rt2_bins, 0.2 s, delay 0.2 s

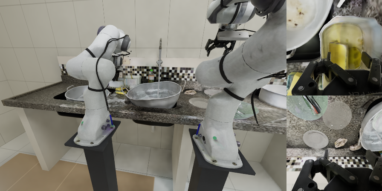R 345 -358 573, 46 1 -89, 0 100 1, 88. L 728 505 258, 10 20 -97, 99 -1 10, 75. Camera -538 -53 628, 91 17 -37, 18 -98 0

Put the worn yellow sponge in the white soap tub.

0 128 128 128 128 128 128 0 127 128 146 128 128 128 40
